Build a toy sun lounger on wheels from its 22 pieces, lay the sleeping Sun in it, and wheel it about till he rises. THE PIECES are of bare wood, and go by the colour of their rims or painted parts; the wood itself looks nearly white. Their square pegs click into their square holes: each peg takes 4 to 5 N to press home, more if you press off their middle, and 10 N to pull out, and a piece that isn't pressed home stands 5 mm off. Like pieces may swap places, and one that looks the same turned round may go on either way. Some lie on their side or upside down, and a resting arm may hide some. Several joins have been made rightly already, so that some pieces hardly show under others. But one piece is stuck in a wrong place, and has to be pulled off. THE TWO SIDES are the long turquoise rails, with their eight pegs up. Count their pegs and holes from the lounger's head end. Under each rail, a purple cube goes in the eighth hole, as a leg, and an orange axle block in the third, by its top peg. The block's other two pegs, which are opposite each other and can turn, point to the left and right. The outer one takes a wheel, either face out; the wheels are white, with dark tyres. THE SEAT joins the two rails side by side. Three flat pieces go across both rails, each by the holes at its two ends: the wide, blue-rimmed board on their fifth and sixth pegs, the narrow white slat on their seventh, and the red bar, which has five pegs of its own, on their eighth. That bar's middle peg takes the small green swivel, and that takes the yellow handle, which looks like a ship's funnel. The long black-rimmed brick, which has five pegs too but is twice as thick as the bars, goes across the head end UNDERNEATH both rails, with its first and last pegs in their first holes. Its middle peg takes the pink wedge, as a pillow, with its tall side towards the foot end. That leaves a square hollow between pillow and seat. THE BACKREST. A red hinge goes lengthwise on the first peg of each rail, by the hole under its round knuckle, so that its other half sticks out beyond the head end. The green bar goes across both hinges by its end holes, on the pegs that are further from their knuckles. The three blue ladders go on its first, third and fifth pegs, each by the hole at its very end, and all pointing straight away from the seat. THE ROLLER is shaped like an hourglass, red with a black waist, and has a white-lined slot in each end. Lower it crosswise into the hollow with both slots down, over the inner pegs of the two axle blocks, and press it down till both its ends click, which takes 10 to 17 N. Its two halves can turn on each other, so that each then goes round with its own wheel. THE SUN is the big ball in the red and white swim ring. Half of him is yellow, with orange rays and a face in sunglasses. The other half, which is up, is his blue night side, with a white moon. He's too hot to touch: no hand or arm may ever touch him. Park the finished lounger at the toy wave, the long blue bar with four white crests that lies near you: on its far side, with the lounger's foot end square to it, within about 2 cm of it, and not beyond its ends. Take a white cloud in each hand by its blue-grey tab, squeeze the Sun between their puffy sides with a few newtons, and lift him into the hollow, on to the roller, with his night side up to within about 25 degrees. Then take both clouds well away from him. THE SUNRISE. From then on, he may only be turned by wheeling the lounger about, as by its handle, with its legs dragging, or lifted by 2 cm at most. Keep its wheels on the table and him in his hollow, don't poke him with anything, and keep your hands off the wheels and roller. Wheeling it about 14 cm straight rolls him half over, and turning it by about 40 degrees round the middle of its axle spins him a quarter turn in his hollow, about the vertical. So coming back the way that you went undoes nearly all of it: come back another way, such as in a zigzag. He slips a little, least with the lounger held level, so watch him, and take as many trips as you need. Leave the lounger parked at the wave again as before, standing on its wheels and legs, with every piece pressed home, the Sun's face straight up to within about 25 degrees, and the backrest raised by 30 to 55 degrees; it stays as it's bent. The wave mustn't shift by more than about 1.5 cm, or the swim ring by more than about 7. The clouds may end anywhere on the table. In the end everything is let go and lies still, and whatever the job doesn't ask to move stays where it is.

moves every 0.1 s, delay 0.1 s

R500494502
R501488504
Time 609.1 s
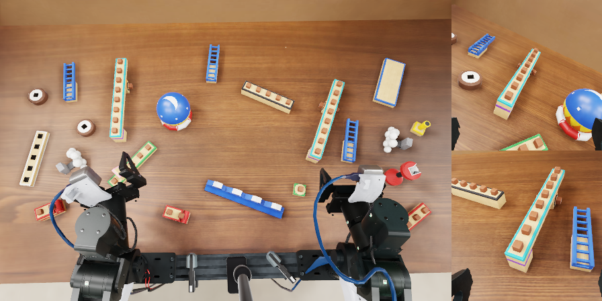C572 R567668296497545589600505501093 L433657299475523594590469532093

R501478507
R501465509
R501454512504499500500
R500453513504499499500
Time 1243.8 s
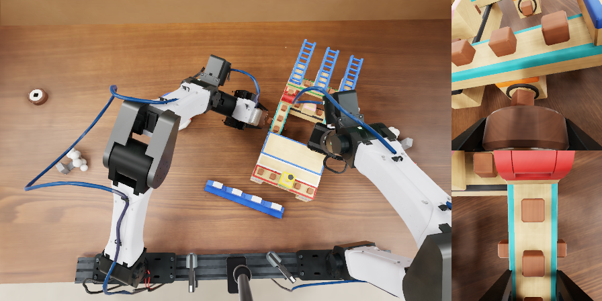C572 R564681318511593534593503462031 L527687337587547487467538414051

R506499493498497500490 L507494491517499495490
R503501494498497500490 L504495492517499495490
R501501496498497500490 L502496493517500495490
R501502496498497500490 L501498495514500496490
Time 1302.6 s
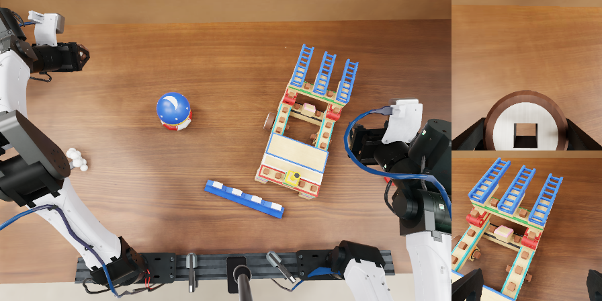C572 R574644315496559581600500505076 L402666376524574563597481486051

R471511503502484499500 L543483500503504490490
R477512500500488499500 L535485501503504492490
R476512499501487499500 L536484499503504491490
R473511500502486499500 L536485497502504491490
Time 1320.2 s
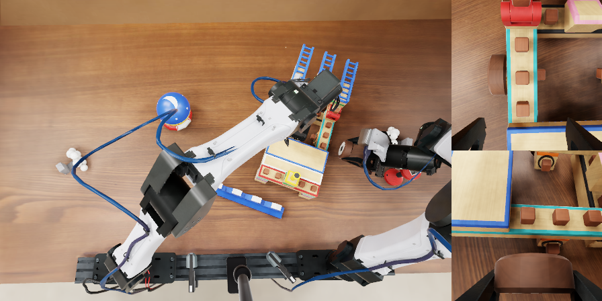C572 R579684313431564533534489593051 L537674328510594532593502464056

L498506500501500503500
L499503500
hold
hold
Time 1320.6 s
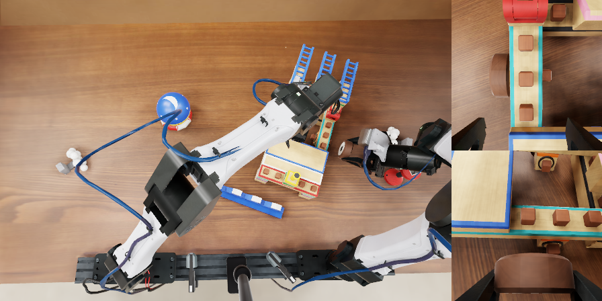C572 R579684313430564533534490593051 L537675329507594533593506465056

hold
L500502499
L500502499
L500502499
L500502499
L500502499
L499502499
hold
L499502499
L499502499
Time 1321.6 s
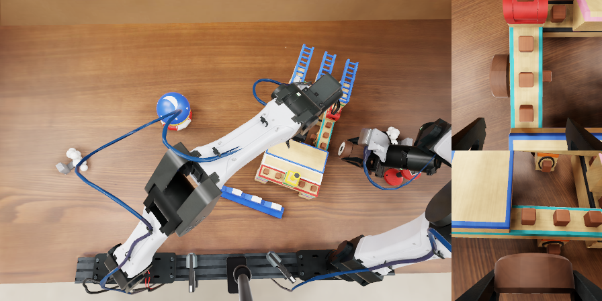C572 R579684313430564533534490593051 L537676329507594534593506465056

L501507508
L503513516500499500500
L504512517
L502509513500499499500
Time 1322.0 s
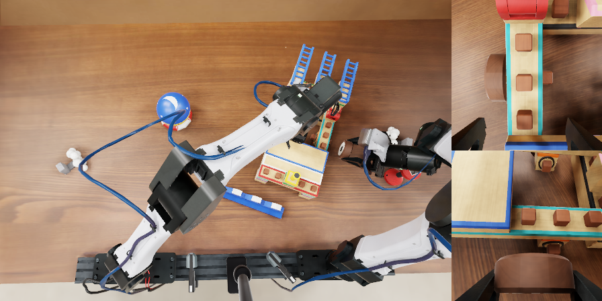C572 R579684313430564533534490593051 L537682329504595532593508465056

L500503511
L499503509501500498500
L497506504
L495510502
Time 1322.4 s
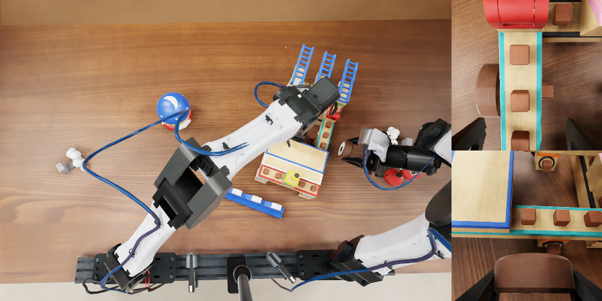C572 R579684313430564533534490593051 L538683331505594533593507465056

L495510503
L496510503
L495509503
L497505504500499499500
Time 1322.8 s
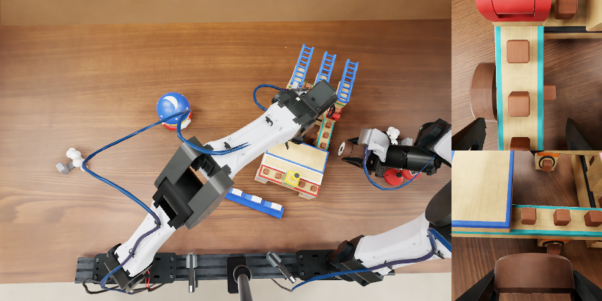C572 R579684313430564533534490593051 L538686331505594533593507465056

L498500505
L498498505
L498498505
L498498505
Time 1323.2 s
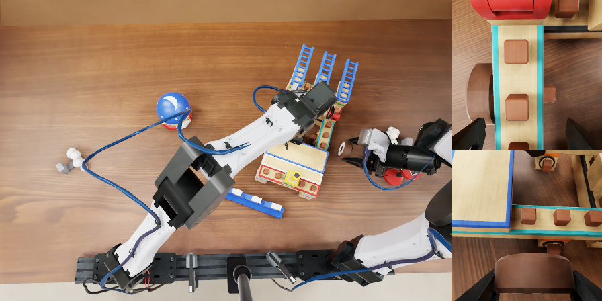C572 R579684313430564533534490593051 L538687331506594533593507465056

L498497505
L498497505
L498497505
L499497505
L500496504
L501497503
L501497501
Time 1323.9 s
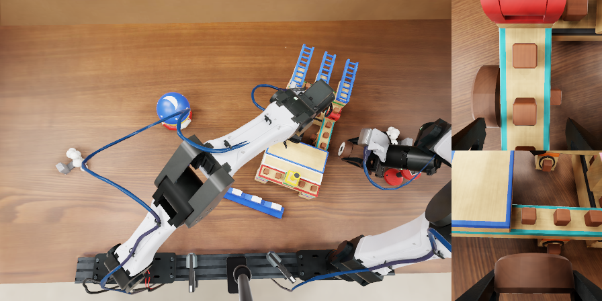C572 R579684313430564533534490593051 L537687332505594533594507466056

L502498500
L502498500
L501499500
L501500499
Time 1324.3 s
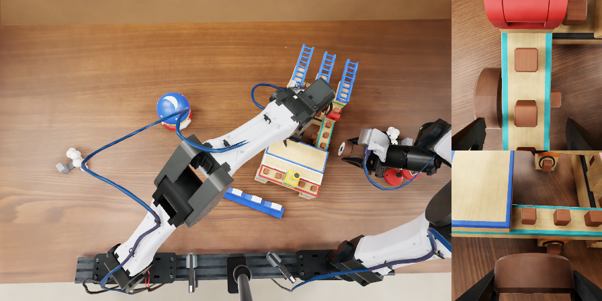C572 R579684313430564533534490593051 L537686333506594533594506466056

hold
L500501499501500499460
L500501499501500500460
L499501498500500500466
